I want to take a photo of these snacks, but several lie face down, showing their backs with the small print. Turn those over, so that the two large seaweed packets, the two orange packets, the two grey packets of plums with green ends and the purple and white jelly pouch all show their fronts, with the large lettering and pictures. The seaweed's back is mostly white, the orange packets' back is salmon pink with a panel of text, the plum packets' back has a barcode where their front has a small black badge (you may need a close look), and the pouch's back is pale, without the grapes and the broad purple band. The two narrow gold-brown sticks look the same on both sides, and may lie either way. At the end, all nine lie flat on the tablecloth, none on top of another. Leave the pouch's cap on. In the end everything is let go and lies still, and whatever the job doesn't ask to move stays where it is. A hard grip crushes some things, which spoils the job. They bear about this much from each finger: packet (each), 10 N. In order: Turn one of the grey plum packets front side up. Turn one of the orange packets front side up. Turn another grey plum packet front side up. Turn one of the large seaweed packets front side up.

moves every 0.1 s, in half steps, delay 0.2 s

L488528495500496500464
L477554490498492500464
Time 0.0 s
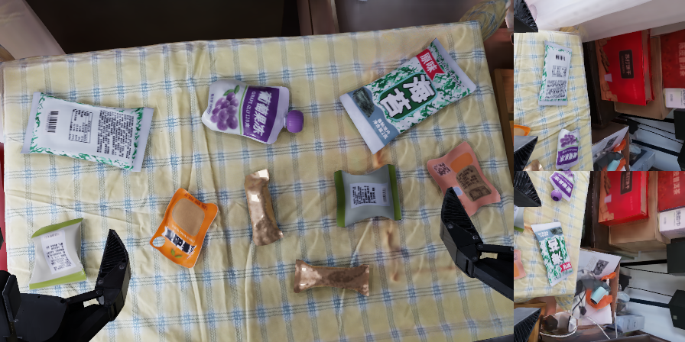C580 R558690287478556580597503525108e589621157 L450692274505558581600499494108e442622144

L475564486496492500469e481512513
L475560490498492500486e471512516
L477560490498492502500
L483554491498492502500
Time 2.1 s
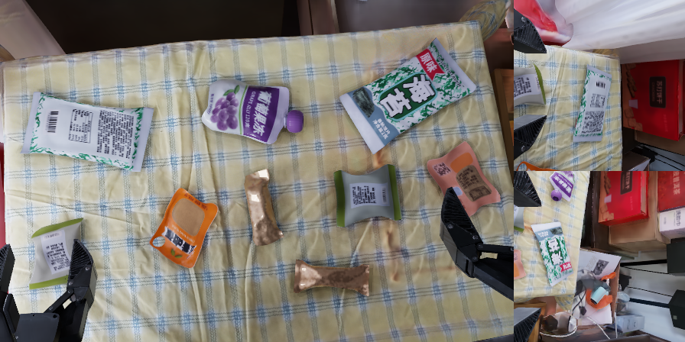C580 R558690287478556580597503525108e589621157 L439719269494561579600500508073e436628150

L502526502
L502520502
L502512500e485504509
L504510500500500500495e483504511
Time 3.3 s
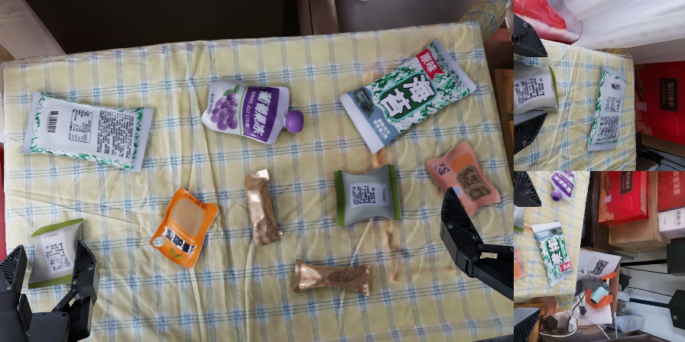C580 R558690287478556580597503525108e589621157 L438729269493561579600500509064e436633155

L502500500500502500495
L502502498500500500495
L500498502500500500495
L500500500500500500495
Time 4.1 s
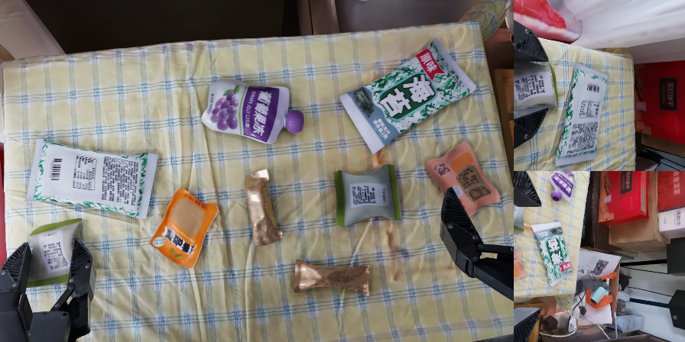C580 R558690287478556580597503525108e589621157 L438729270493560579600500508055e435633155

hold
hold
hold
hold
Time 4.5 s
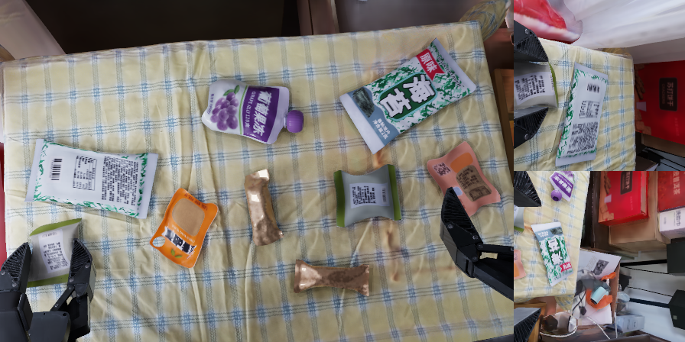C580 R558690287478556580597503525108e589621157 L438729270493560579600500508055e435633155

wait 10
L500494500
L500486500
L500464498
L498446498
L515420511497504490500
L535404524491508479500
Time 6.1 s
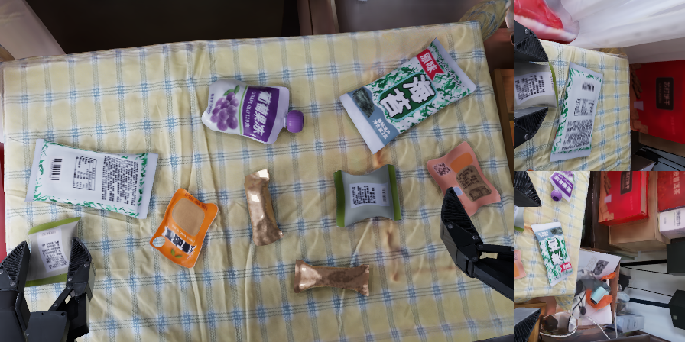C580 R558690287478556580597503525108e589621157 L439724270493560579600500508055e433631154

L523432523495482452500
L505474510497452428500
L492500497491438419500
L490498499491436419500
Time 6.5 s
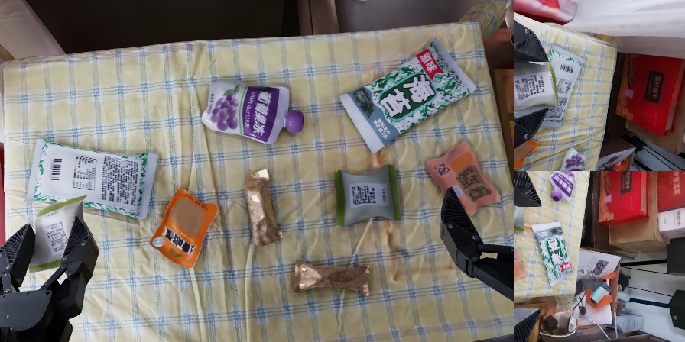C580 R558690287478556580597503525108e589621157 L444710273505564577594472517055e432626151

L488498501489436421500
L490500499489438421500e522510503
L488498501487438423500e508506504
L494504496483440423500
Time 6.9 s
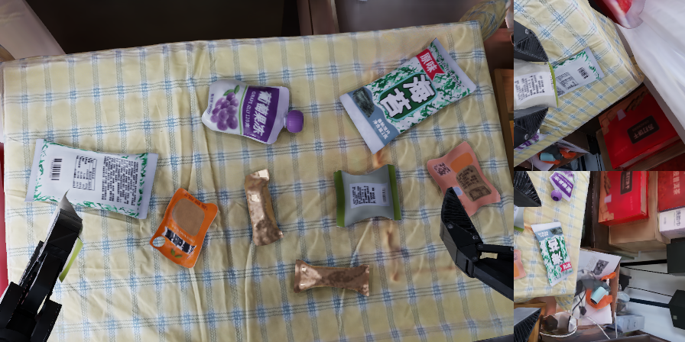C580 R558690287478556580597503525108e589621157 L445711272510566575552433553055e446630149

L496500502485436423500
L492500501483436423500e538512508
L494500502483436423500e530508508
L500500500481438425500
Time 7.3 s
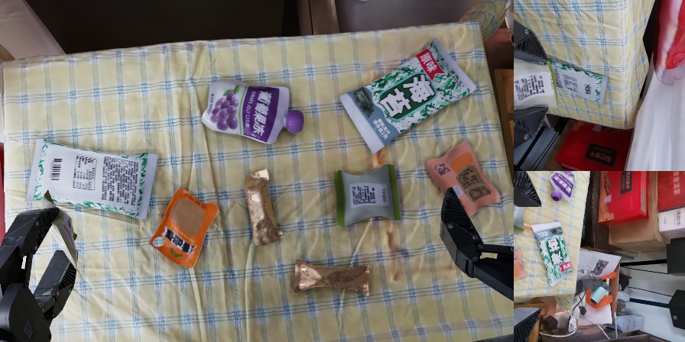C580 R558690287478556580597503525108e589621157 L444710272515567572470433568055e454633151

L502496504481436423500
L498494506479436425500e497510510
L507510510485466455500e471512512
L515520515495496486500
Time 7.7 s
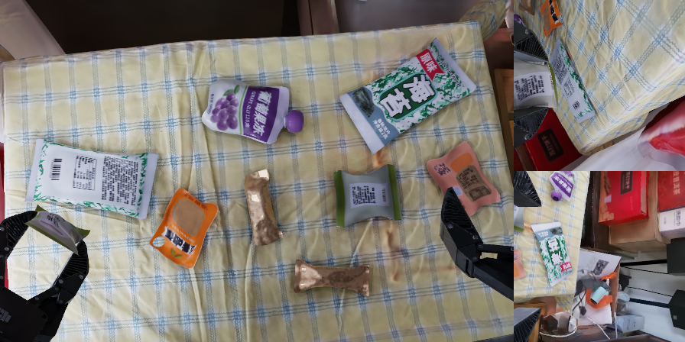C580 R558690287478556580597503525108e589621157 L444711272521568570413479546055e459635153

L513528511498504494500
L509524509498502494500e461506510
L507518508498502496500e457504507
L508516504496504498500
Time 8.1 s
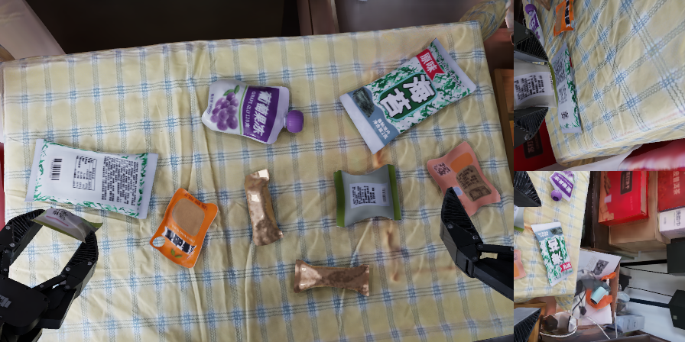C580 R558690287478556580597503525108e589621157 L446715274526568569408495539055e454637156

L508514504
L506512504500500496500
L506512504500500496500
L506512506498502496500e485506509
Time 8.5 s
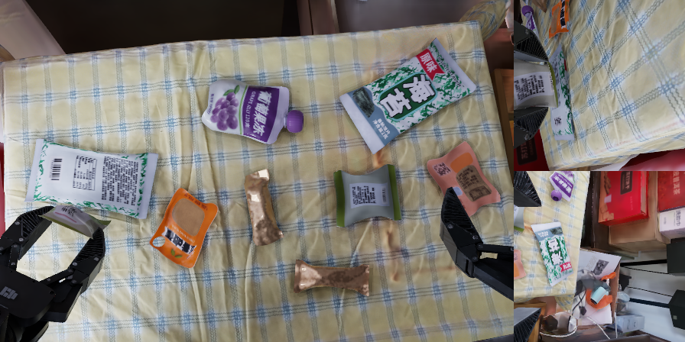C580 R558690287478556580597503525108e589621157 L448719275528568567409498541055e449638157

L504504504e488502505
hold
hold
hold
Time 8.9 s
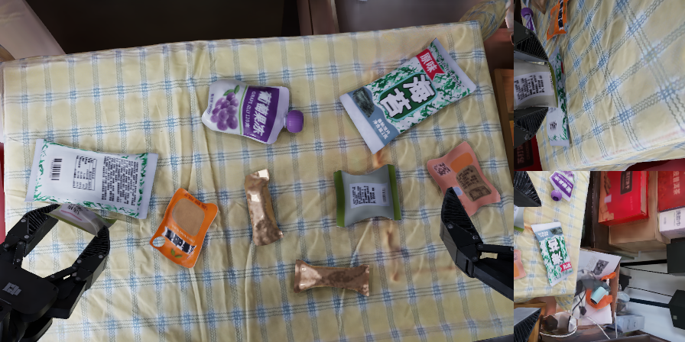C580 R558690287478556580597503525108e589621157 L449720276531568566409501542055e447639159

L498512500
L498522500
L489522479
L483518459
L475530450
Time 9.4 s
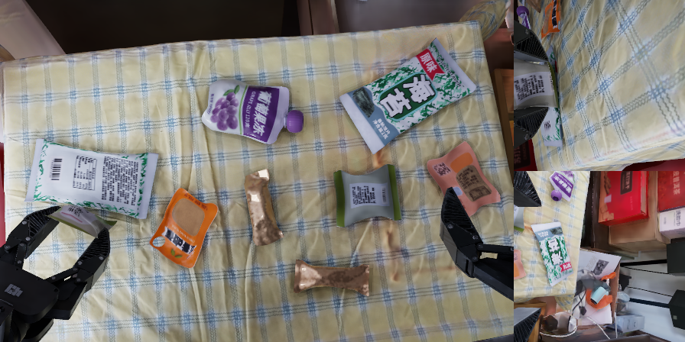C580 R558690287478556580597503525108e589621157 L448723275531568567409501542055e447639159

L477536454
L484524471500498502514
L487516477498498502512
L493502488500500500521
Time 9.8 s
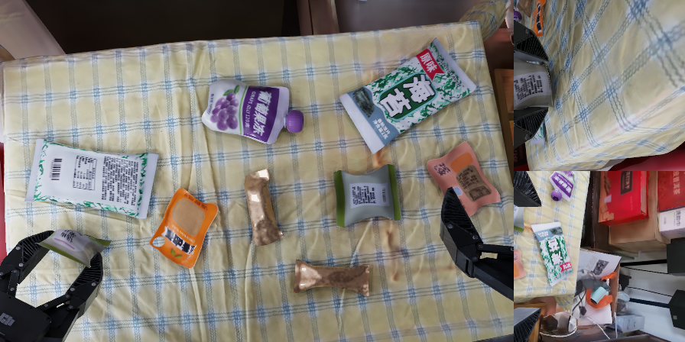C580 R558690287478556580597503525108e589621157 L445727268531567567409500542057e447637156

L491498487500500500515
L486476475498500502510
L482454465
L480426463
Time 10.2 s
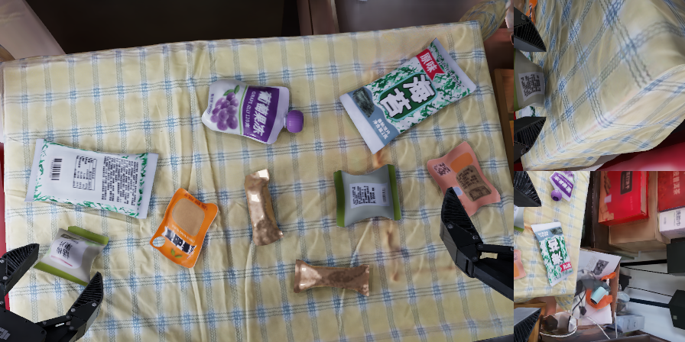C580 R558690287478556580597503525108e589621157 L444728264531568567409500541077e447635154

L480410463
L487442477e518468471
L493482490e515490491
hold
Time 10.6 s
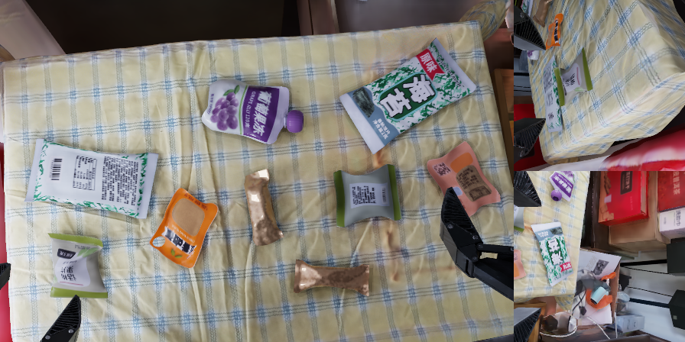C580 R558690287478556580597503525108e589621157 L441714258531568566409500542079e447627147

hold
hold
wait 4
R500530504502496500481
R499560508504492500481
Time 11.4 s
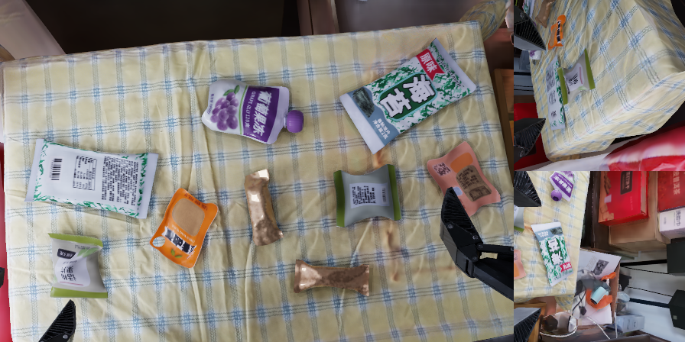C580 R558690287478556580597503525108e589622158 L440713257530569566409500541079e449626146

R501568508502492498485e548524539
R499564512502492498475e555524546
R497568512504488498480
R497558508502492500485
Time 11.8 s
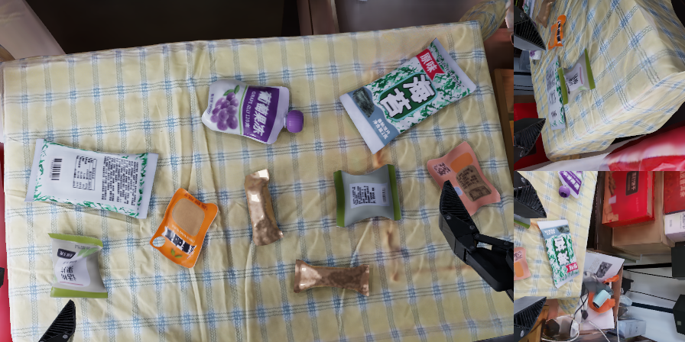C580 R558700288475554580596502528088e593625162 L440712257530569566409500541079e449626146

R499550508502492500494
R497542510504492500500e524520536
R501540508502494498500e526516536
R498532506502494498500
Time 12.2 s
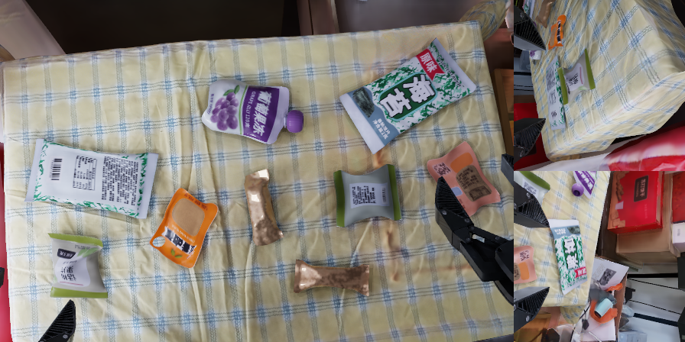C580 R558711290470552580594502534071e597630169 L440712257530569566409500541079e449626146

R498516504
R498514504502496500500
R498516504
R500518504500496500500
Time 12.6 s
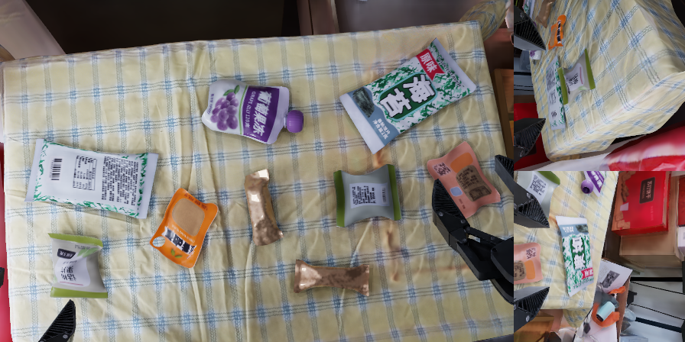C580 R558717291468552579593501537071e599632173 L440712257530569566409500541079e449626146

R498514504502494500500e513506519
R500514506e513506519
R502518502500496498500
R500512504
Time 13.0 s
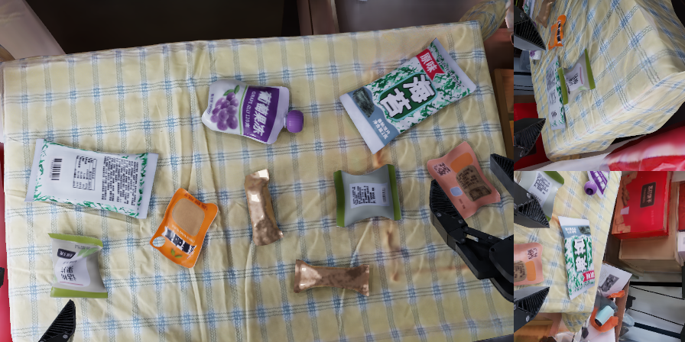C580 R557720291465550579592500540071e600634176 L440712257530569566409500541079e449626146

R500506502
R498500502
hold
hold
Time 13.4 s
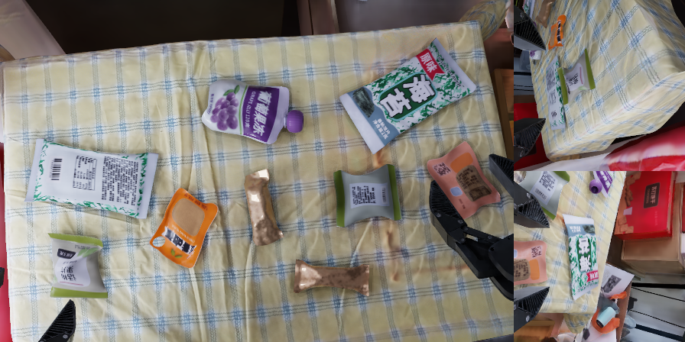C580 R558722292465551579591500541071e601635177 L440712257530569566409500541079e449626146

R498512500
R500522500
R500524500
R500518502
R500516502
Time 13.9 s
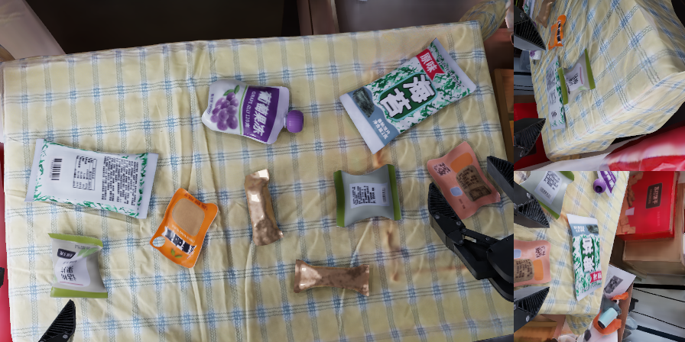C580 R558725292464551578591500542071e600636178 L440712257530569566409500541079e449626146

R500510500
R498510500502500502495
R498512500502500502495
R500514500e505504512
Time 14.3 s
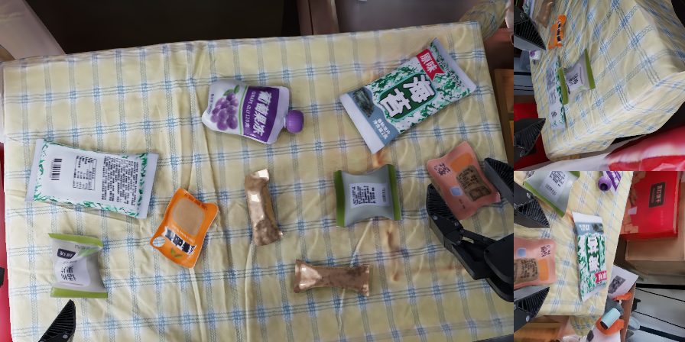C580 R558727292464550579591500542070e599638180 L440712257530569566409500541079e449626146

R498508502500500500495e507502510
R500504500500498498495
R500502500500500500495
R502502500500500500495
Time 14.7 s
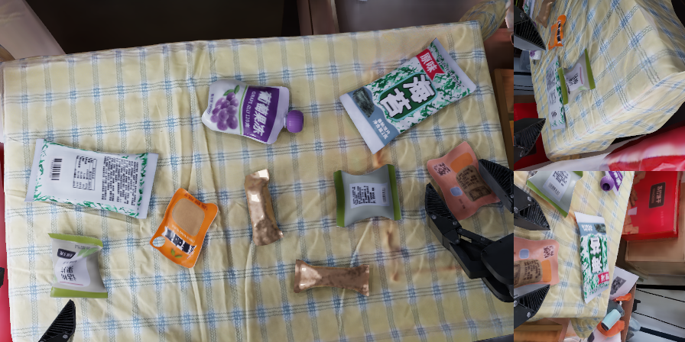C580 R557729292464550579591500542066e599638181 L440712257530569566409500541079e449626146

R502502500500500500495
hold
hold
hold
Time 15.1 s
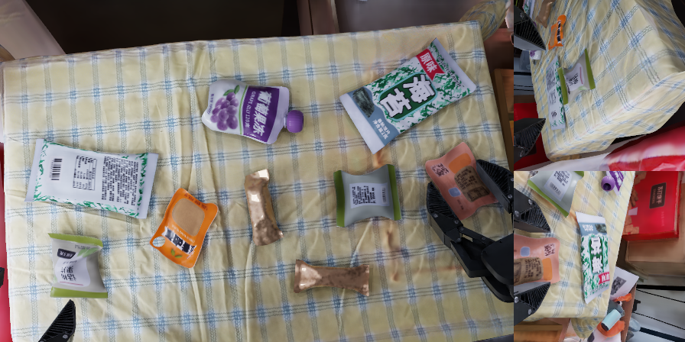C580 R558729292464550579591500542060e600638182 L440712257530569566409500541079e449626146

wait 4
R500492500500500500495
R500486500500500500508
R500462500
R502446498
R499420512497502492500
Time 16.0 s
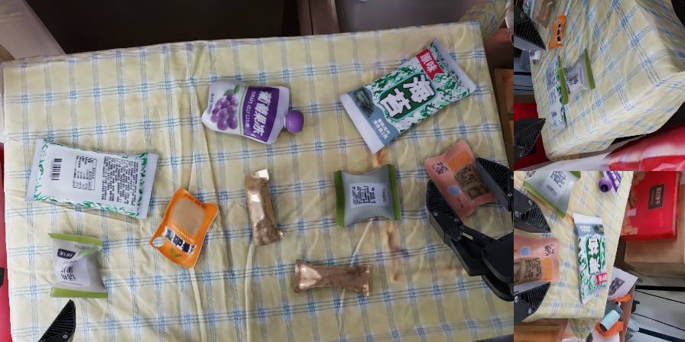C580 R557727292463550579591500542060e601637181 L440712257530569566409500541079e449626146

R495408522493504482500
R491430519511480457500
R494472506522456431500
R496500494521450423500
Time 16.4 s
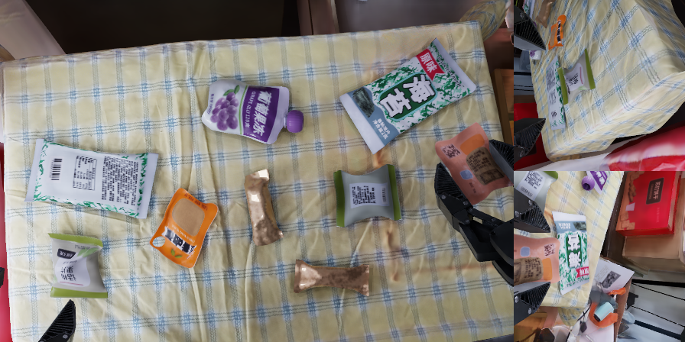C580 R557713295469555578590489543060e607631179 L440712257530569566409500541079e449626146

R492492501523448425500
R492494501521448425500
R490496499521446425500
R488494499519444427500
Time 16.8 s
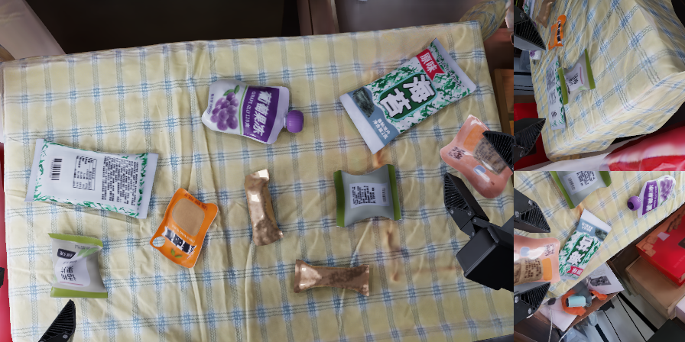C580 R558712295475559576548439563060e618628188 L440712257530569566409500541079e449626146

R490496499519444427500
R490496499517444427500
R494502498515444425500
R496500502517444427500
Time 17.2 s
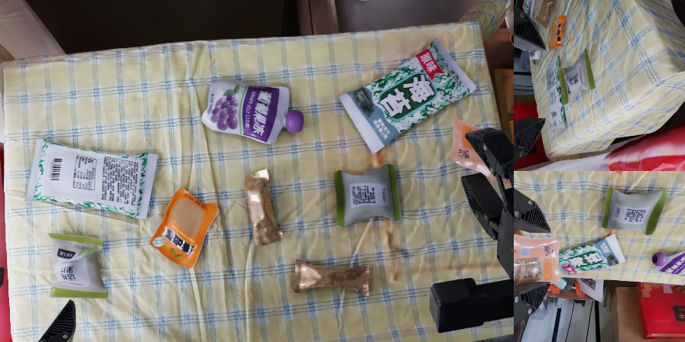C580 R558712295478562575481422559060e626625201 L440712257530569566409500541079e449626146

R498500502515444427500
R500500502513442427500
R500498504513442427500
R502498506513440427500
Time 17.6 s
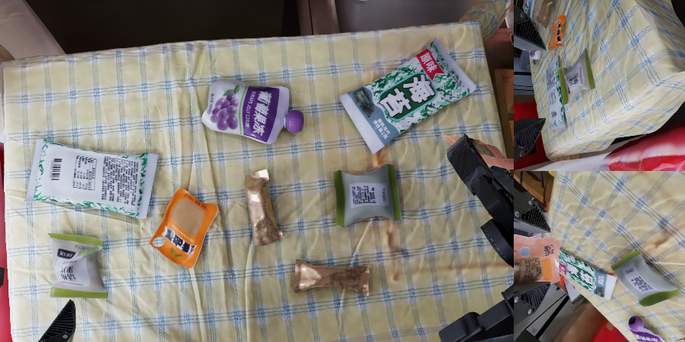C580 R557712294482566573422445530060e629623212 L440712257530569566409500541079e449626146

R498494506511440429500
R497506514507466456500
R491518517501492486500
R491528509
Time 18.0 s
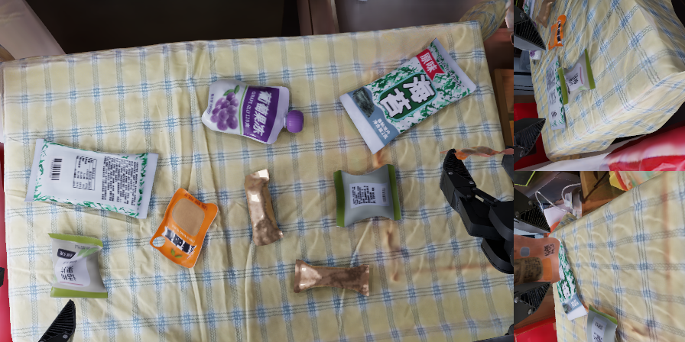C580 R558713293487569572401489492060e632618221 L440712257530569566409500541079e449626146

R491520509498502496500
R494518508
R492512507
R496514504498500498500
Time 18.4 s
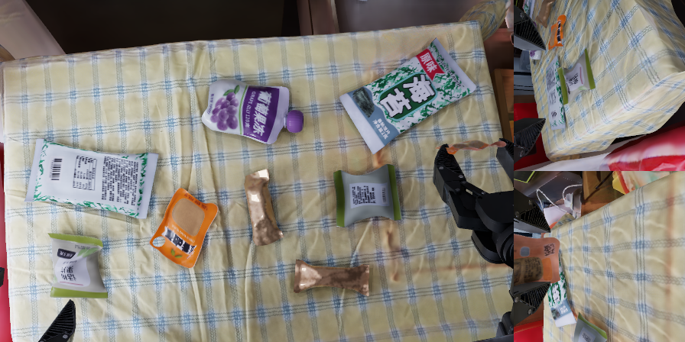C580 R558718296491570571401498490060e629622222 L440712257530569566409500541079e449626146

R494512504
R494512506500500498500
R494510504
R494504502
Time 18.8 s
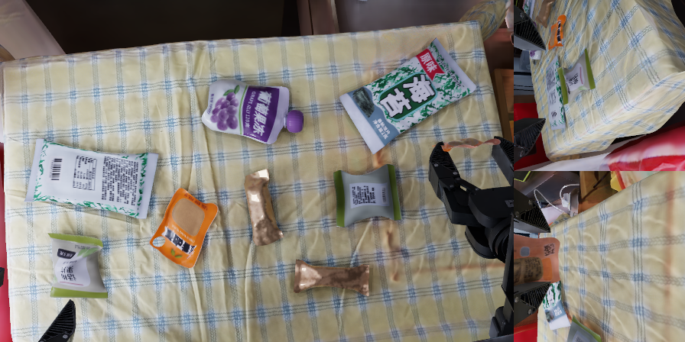C580 R557721297492570571401499490060e628625223 L440712257530569566409500541079e449626146

R496500500
R496500500
R496500500
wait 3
R498510500
R498522500
R503524478
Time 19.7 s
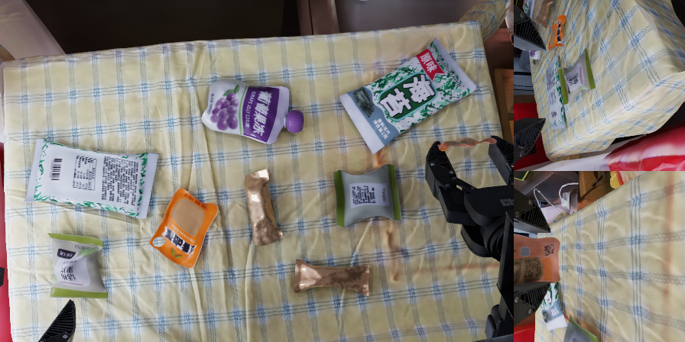C580 R557722298492570571401500490060e627626222 L440712257530569566409500541079e449626146

R505518458
R505528448
R505536454
R504528464496500498514
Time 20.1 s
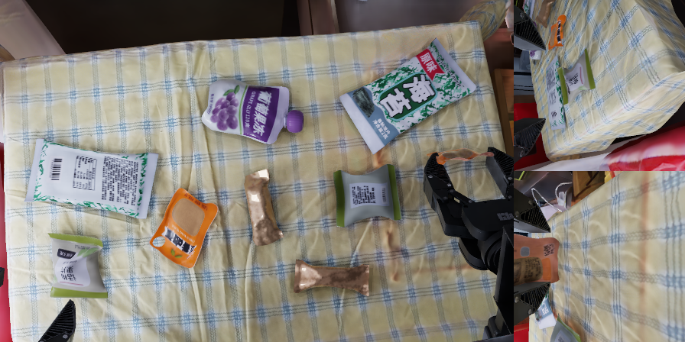C580 R557725295492569572401499490060e626627221 L440712257530569566409500541079e449626146

R503512480496500498508
R503500488498500500513
R503498486500500500508
R506476472500500500506
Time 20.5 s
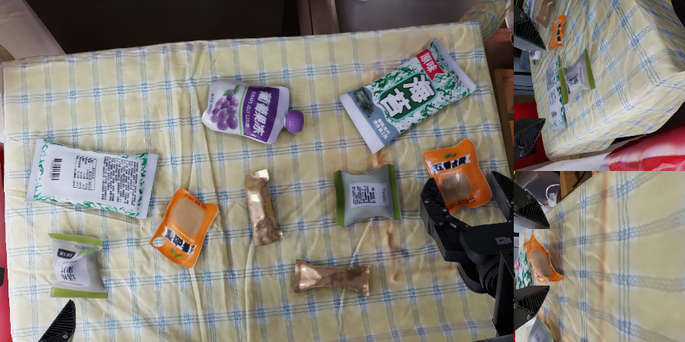C580 R557729289493571571401500489069e625629218 L440712257530569566409500541079e449626146

R505454460
R505428456
R505412456
R502444474
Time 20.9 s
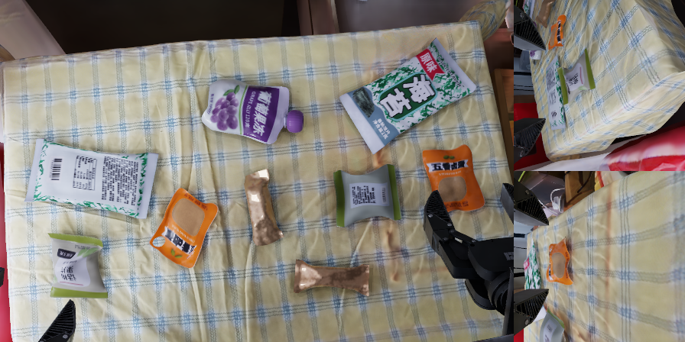C580 R558724285493570571401500490076e628625217 L440712257530569566409500541079e449626146

R501482490
hold
hold
hold
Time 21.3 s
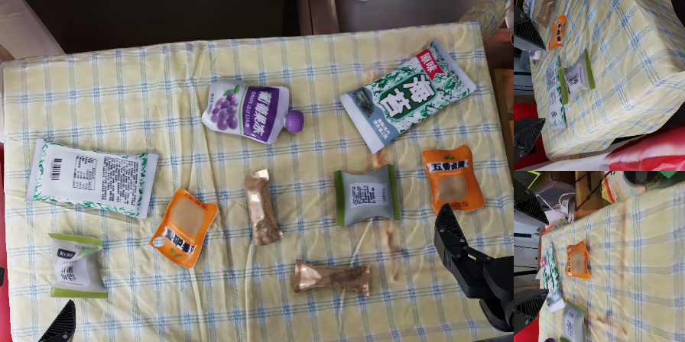C580 R558713279492571570401500489076e633617217 L440712257530569566409500541079e449626146

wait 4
R470506506492490505500
R439514512481480511500
R452502523489484509500
R452498527489484511500
R439510516481476513500
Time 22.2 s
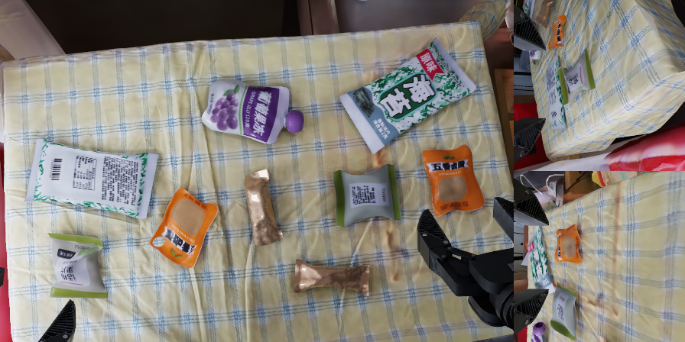C580 R552716279484576563402494481076e633618220 L440712257530569566409500541079e449626146

R438504528483474515500
R448504527483476513500
R471500522490484507500
R475498522491486509500
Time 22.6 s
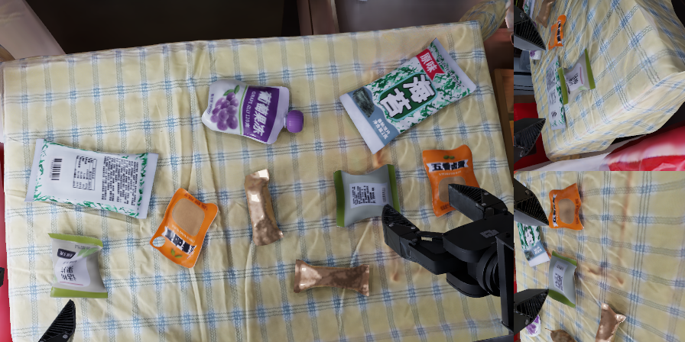C580 R540718281467582547408481467076e631619226 L440712257530569566409500541079e449626146

R473504512487484511500
R477502519490486507500
R485500515494490504500
R485500513494490506500
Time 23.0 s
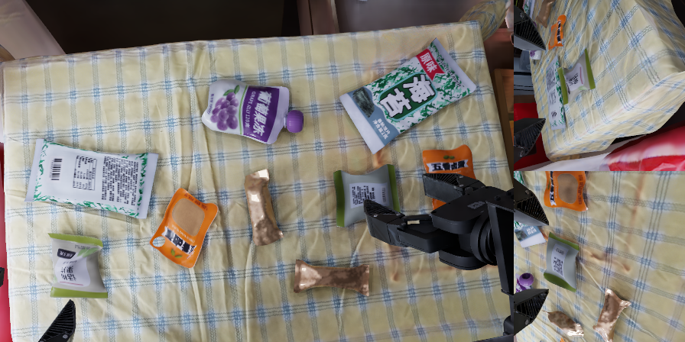C580 R535719282456583535414472459076e630620231 L440712257530569566409500541079e449626146

R486502507490488507500
R485500511490486507500
R485500513492488507500
R491498513514456499500
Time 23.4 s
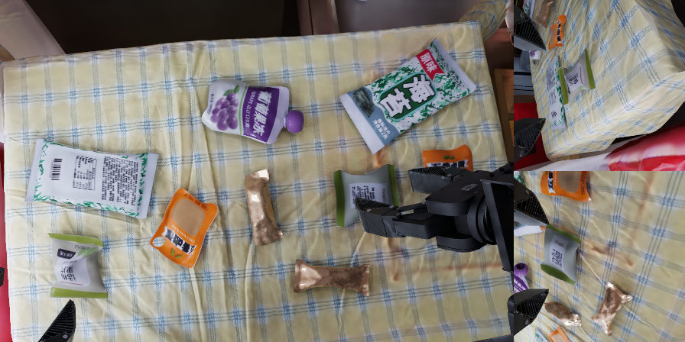C580 R532719283450583524419465453076e628621235 L440712257530569566409500541079e449626146

R496498508537422490500
R498496506545414491500
R496496502545414493500
R500498498544414495500
